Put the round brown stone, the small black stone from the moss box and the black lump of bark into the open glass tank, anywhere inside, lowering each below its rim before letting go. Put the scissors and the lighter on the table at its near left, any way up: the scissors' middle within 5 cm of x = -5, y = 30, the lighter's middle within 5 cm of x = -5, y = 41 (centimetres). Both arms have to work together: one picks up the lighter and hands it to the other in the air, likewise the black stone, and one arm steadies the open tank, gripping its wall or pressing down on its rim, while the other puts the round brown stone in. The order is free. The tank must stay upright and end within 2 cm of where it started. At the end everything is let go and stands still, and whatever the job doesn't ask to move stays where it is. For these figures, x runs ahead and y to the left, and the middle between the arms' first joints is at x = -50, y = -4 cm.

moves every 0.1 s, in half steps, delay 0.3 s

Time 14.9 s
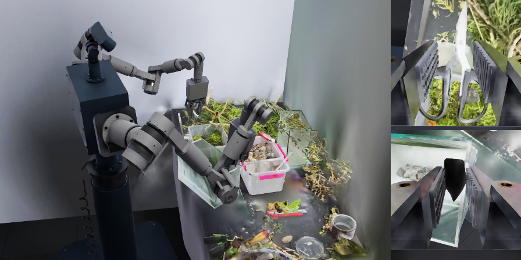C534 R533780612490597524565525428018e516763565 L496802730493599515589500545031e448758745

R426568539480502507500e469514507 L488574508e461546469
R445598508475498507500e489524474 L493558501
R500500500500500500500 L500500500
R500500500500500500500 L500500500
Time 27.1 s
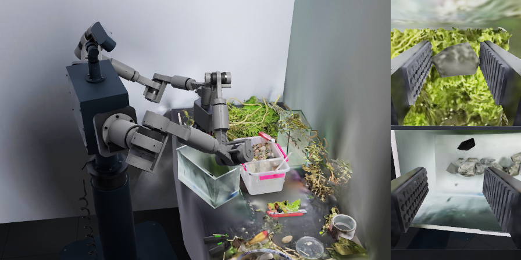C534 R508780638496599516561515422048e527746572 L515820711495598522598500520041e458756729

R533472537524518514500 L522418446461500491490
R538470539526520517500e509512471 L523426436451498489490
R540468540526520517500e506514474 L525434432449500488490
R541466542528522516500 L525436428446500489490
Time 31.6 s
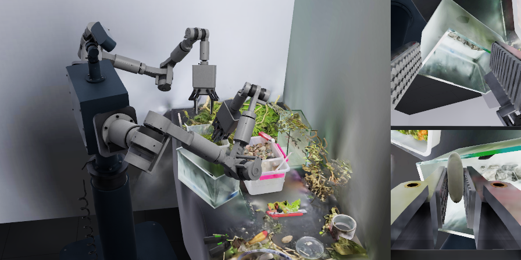C534 R518777634468591525545538419012e533749558 L506766668497591459594488468059e467744729

R458602487 L447516461530542490500e521468463
R458610498 L449514466530538489500
R459610501 L452514464529538488500
R465592501 L464510472520528493500e516466470
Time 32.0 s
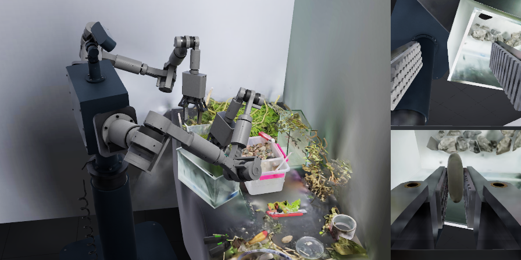C534 R511794623468594509556526421012e531753555 L494770660496598483578493438059e472739719

R471570501 L477506482512518496500e517462496
R478554502 L493502497508508497500
R482542501e474524496
R487532499e477520497 Le508476518
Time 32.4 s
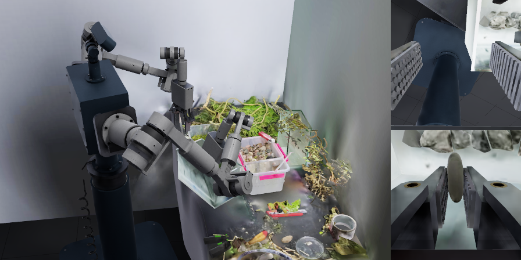C534 R504814624468594508556526421012e523763551 L486772654499600499563499422059e475733712

R488526502 Le510470523
R493514501500500500519 L503500503
R498504499500500500519
R500502500500500500517
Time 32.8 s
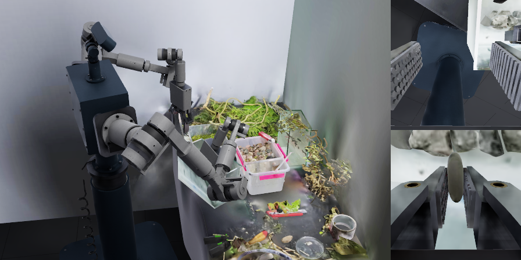C534 R502821625468594509556526421012e519767550 L486772654500600500562500422059e476729713

R500500500500500500506 Le507478516
Le506480513
hold
hold
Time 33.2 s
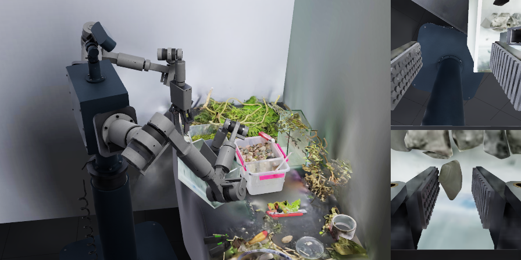C534 R501822625468594509556526421029e519767550 L485772654500600499562500421059e477728714

hold
R505486498
R510470497
R519442495
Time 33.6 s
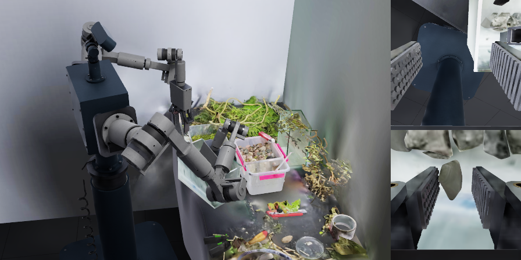C534 R501822625468594509556526421029e519767550 L485772654500600500562500422059e477727715

R532416496
R540400497
R542390493
R548388489
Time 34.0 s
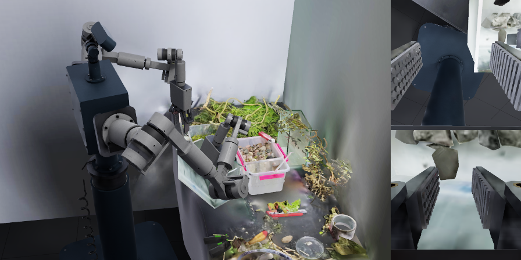C534 R504810623467594508556526422029e523762552 L485772654500600500562500422059e477726715

R553390487e534446527
R568424460497504497500e533460498
R581454438495508496500
R588480421494508493500
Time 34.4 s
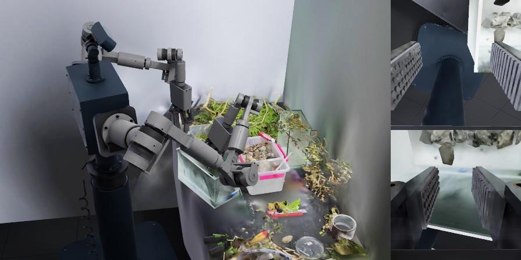C534 R514787620467594508556526421029e532752554 L485772654500600500562500422059e477726715

R590494415492508493500
R590506411491508494500
R588512415493508495500
R586526416491508494506
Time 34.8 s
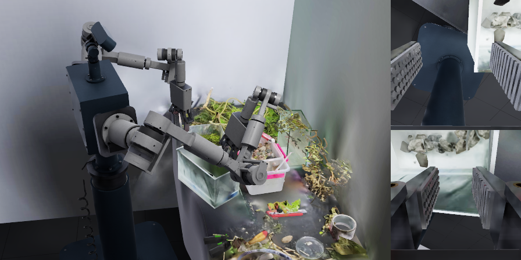C534 R532780605472596505553520418029e540745546 L485772654500600500562500422059e477726715

R583538417491508494506e509498435
R580548420491510494510e501504438
R574556422491510494508
R575558420491508494511
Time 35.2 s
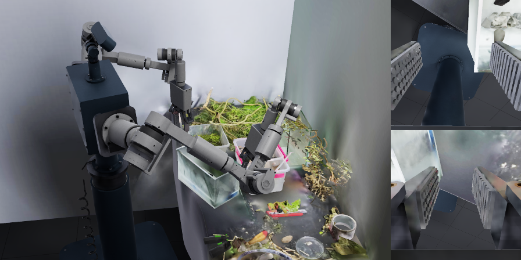C534 R551785587476597501550513415032e544742531 L485772654500600500562500422059e477726715

R575558420493508495508
R576560418493508495510
R573558420491508494507
R566550432491508496509
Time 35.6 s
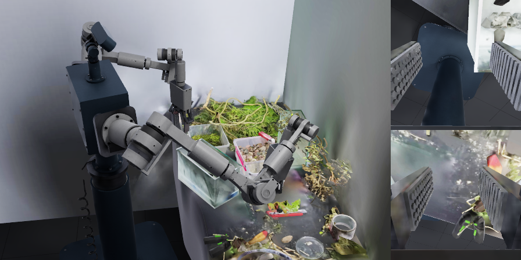C534 R568797571480598498545507411043e544742519 L485772654500600500562500422059e477726715

R557546439493506497507
R538530459497504497506
R522518472
R512510487e498506506
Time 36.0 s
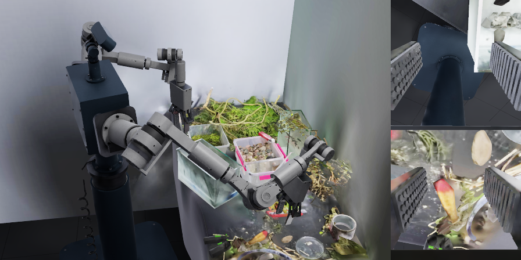C534 R582809556483598493541500409052e544741513 L485772654500600500562500422059e477726715

R503502497e499506508
hold
hold
hold
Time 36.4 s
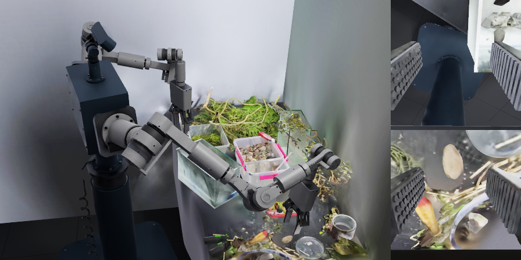C534 R586811552484598492540499408053e544741512 L485772654500600500562500422059e477726715

R498510499500498500500 L505510493500500500493
R499520502500496500500 L510522487500500500493
R497534501499492502493 L517542479500500500485
R496542500499488502493 L522558472500502500491e498506495
R496536500500492500493 L515560478502502501488e497504501
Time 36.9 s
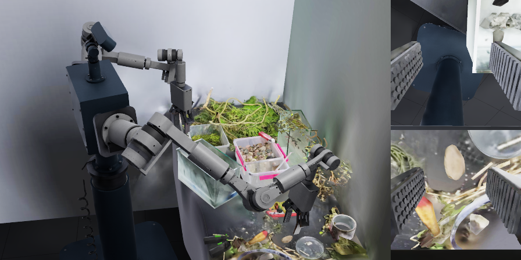C534 R586813552485599492541499409053e544742512 L486774653500600500562499422052e477727715

R496530500 L511556489502500501493
R496528499 L506550496500500500487
R494526498 L499548502500500500492
R494522498 L497538501500500500488
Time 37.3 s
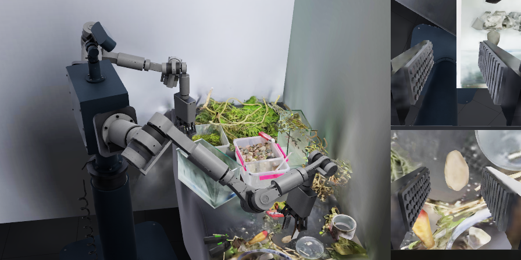C534 R585821552485598491546499411044e542744513 L490786648500600499562499421035e476729714

R496518499 L497528501501500503494e500494511
R498510499500498500460 L500516500499500502476e506482511
R499504497498498499460 L501504503501500498481
R500502500498500499469 L501500503501500498491
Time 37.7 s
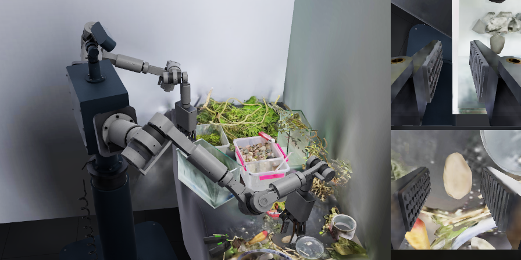C534 R585825552485598491546500411044e541746513 L489795647499600499561500421019e475733715

R500500500500500500475
R500500500500500500475
R500500500500500500475
R502482501
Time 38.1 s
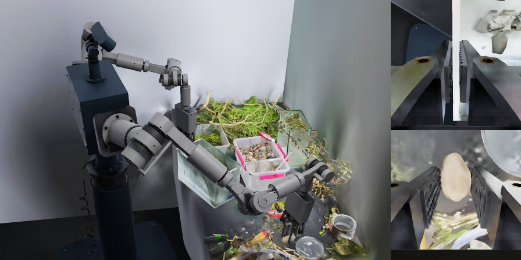C534 R585826552485598491547499412026e541746513 L490795648500600500562500421005e475732716

R506466502
R500436517500498500490
R491408529500496500490
R465412550500494500490
R440422569500494500490
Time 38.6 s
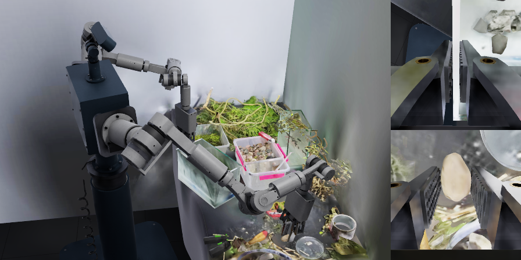C534 R583820552483598489548499412026e542744514 L490795648500600500562500421005e475732716

R425430580502492501490
R421438578502492501490
R420440580500494500490
R420438582500494500490e493512581
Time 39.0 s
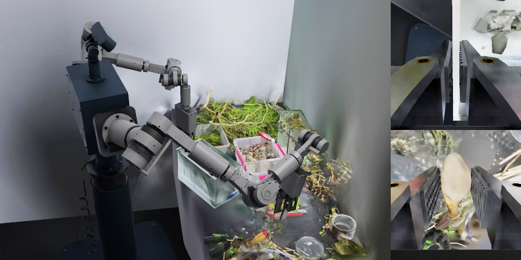C534 R573802565484598489550499414026e544742520 L490795648500600500562500421005e475732716

R420440580502492501490e488510588
R414442584502492501490
R415450589502494501490
R414462590502494501490
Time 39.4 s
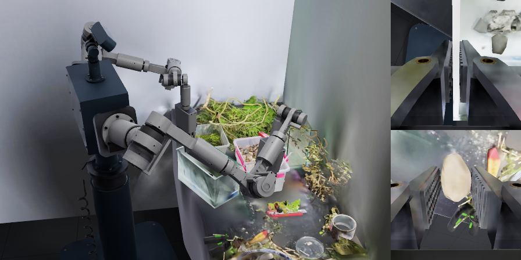C534 R554789582483598488554499416026e543743535 L490795648500600500562500421005e475732716

R409478593502492501490
R408488595501492503490
R407498592499492502490
R404504593500492500490
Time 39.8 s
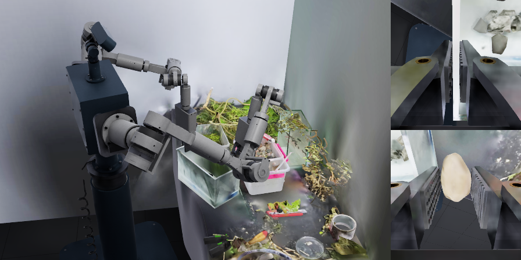C534 R536781601483598488557500418026e537744555 L490795648500600500562500421005e475732716

R420546565
R432586540501496503490
R454614507
R473622487
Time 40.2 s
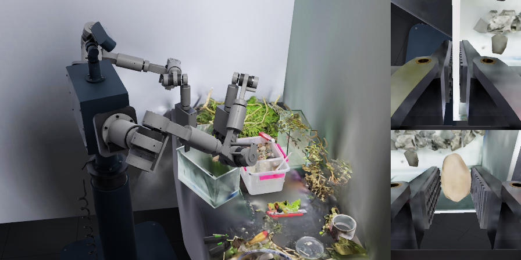C534 R518784620484598488561500421026e528747569 L490795648500600500562500421005e475732716

R481608482
R483590483e487536462
R486566486e494522472
R491548490
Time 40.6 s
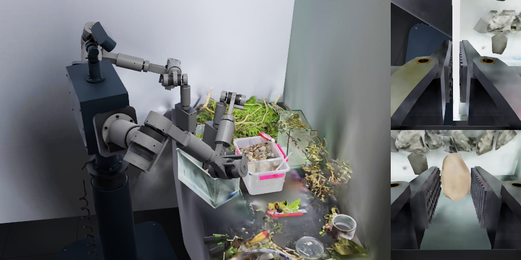C534 R510808619483598487562500421026e521758566 L490795648500600500562500421005e475732716

R494536493
R495530496
R497516497500500500515
R499504497500500500515
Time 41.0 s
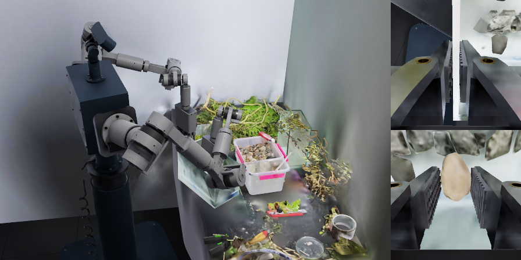C534 R509819618483598487562500421026e519762561 L490795648500600500562500421005e475732716

R500502500500500500514
R500500500500500500507
hold
hold
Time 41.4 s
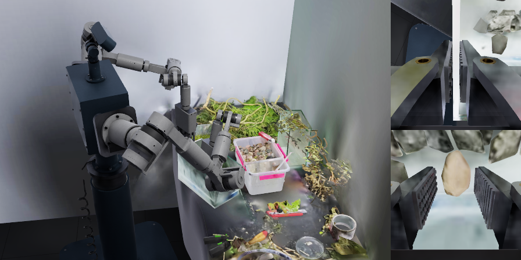C534 R508822617483598487562500421038e518764559 L490795648500600500562500421005e475732716

hold
R501484503
R505470504
R510442508
R514418512 Le507480505
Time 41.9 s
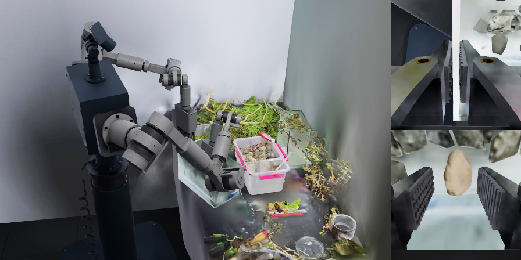C534 R508821617483598486562500421038e518763560 L490795648500600500562500421005e475731716

R519396518 Le509476506
R519386518
R527384524 L500500500500500500522
R533386526 L498500499499500502522
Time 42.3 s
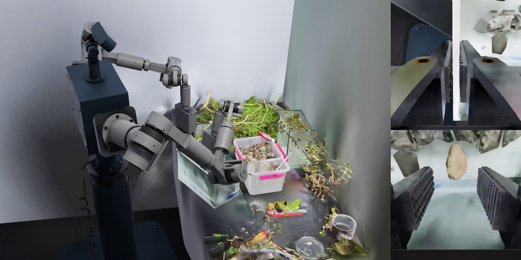C534 R511805619483598486562500421038e522756566 L490795648500600500562500421005e476730717

R557416540507530494500 L498484499500500500520
R582442554513560488500 L498468499500500500507e513460501
R592470561513562488500 L507438503500500500505e516444502
R597488565513558490500 L514414508500500500505
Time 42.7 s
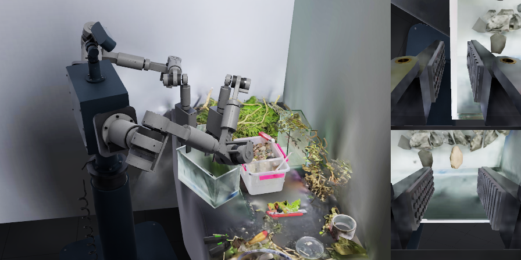C534 R519782625484598490554500416038e527744574 L490794647500600499562499421025e477727717

R594498566513566490505 L536426517481510493507
R592504565515574489505 L558444528464518483505
R592508567516572487507 L572460546456518480506
R590512571513570488506 L576472548454520480505
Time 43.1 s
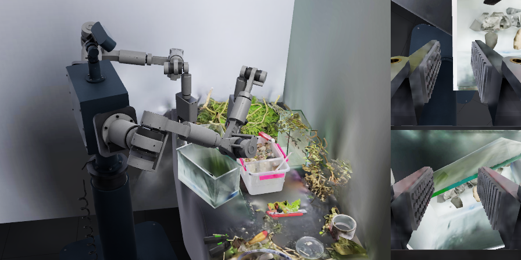C534 R540779639493600506506507400039e529738577 L494779648502600493558493419028e477721724

R589514573515570489507 L578472553456518480506
R587512574515566489505 L576474552457518483505e429562586
R576512563512558492506 L576476548455518484506e433564559
R565510554510550491505 L579470549453518483505
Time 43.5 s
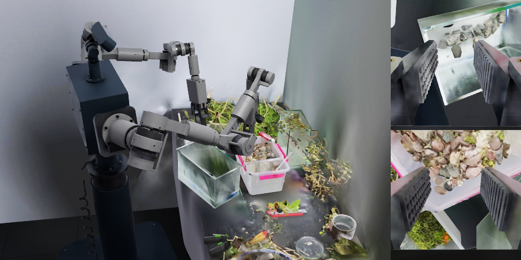C534 R561782654510598518454521414045e527735582 L510771657514590459539457418033e467728746

R545504539507534494505 L566476544459516484506
R524502525505522498500e504468512 L562476538465512486500
R513500512503510499500e510482497 L543482526476508490500
L529488514483506495500
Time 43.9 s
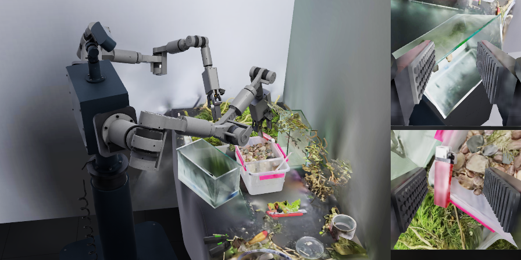C534 R576784666524595519427530439050e524729588 L527765668517570430519428433038e457737757

L515492506493504497500
L504494500
L501494498
L503496499
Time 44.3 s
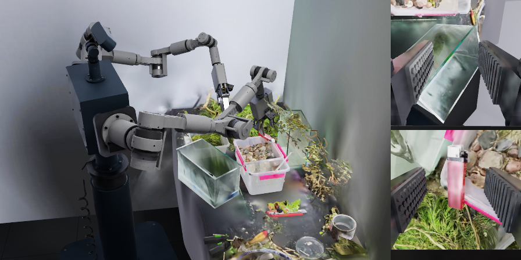C534 R577784667525595519424531443051e524726590 L533764672516559421512420442039e455740757

L503496499
L501496498
hold
hold
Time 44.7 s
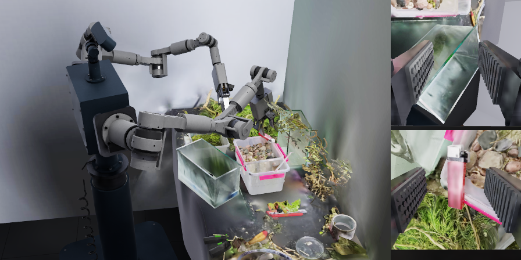C534 R577784667525595519424531443051e524726590 L533763671516559421512419442039e455740757

hold
R501512503
R503524508501502498500
R505536509
R506542511500502500500
R506540507
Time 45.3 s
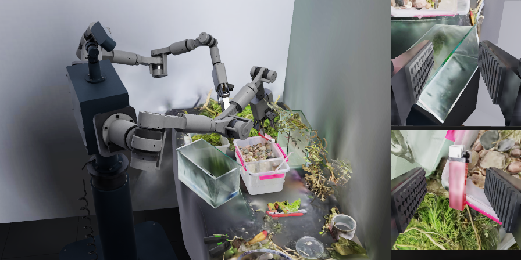C534 R578785668526595519424533443051e524726590 L533763671516559421511419442039e455740757

R507532505
R507526505e506486500
R505522504e507486499
R504510500498502499460
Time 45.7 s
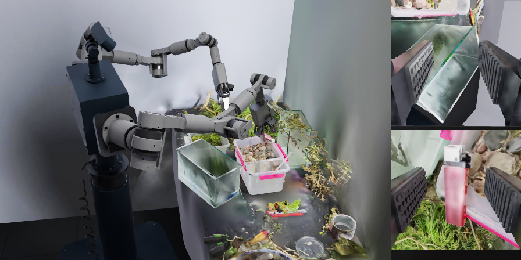C534 R580794670526595519424532444051e523726591 L533763671516559421511419442039e455740757

R501502498500502500460
R500500500500500500461
R500500500500500500479
R500500500500500500479
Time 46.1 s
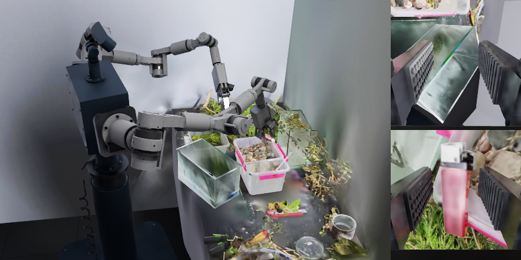C534 R580797671527595519424533444022e523724591 L533763671516559421511419442039e455740757

R500502500500500500479
hold
hold
R496488499505492498490
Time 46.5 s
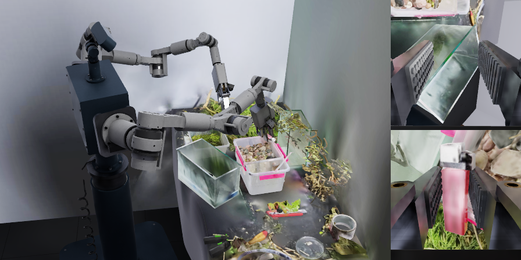C534 R580797671527595519424533444023e524726589 L533763671516559421511419442039e455740757

R494478498508484497490
R489462491516472493490
R479450487523460492490
R465450484526452489490
R453452483529446488490
R439460486530446489490e512566406
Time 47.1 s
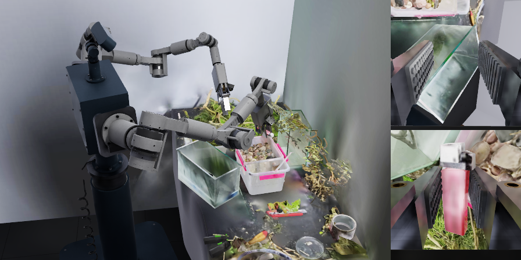C534 R577788671524590536439543433023e527738579 L533763671516559421511419442039e455740757

R428472486530446490490
R426472485529446488490
R422476484528448490490
R432478488525454491490
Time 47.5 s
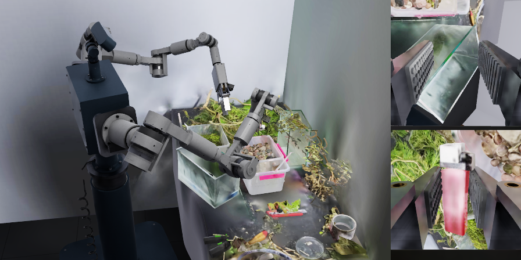C534 R562778669510577563475563426023e529752561 L533763671516559421511419442039e455740757

R439480491523458492490
R460488493516472493490
R476492495510484497490e489514496
R488498497504492500490e490508503
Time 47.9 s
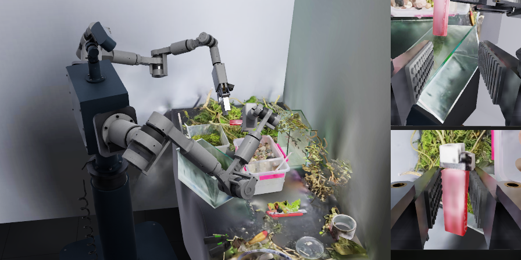C534 R546772667488563577507578437023e528759550 L533763671516559421511419442039e455740757

hold
hold
hold
hold
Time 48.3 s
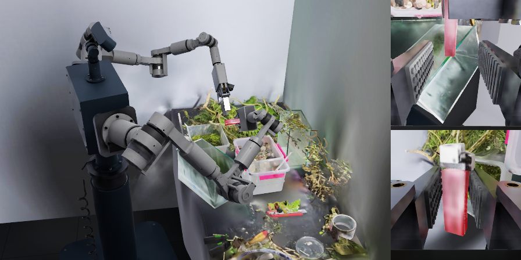C534 R544771666484560579513580442023e527761548 L533763671516559421511419442039e455740757

L503510493
L505518487
L504526480497500501493
L506530474497498501493
L505528472500500500494
L505522472
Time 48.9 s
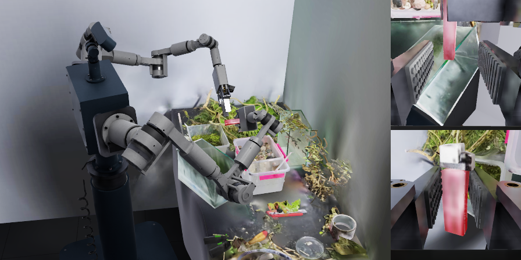C534 R544771666484560579513580442023e527761548 L534765668516558420512419443039e456741755

L505518476
L503514482
L502508490500500500469
L500502496500500500469
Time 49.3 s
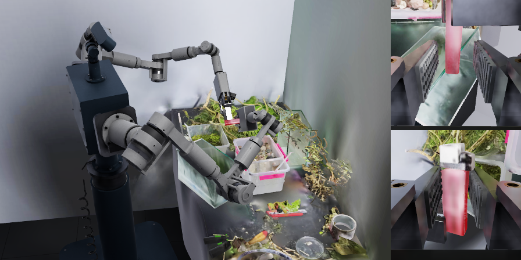C534 R544771666484560579513580442023e527761548 L535771663516558420512419443031e456744752

L500500500500500500480
L500500500499498502488
L500500500499498502488
L500502500499498502488
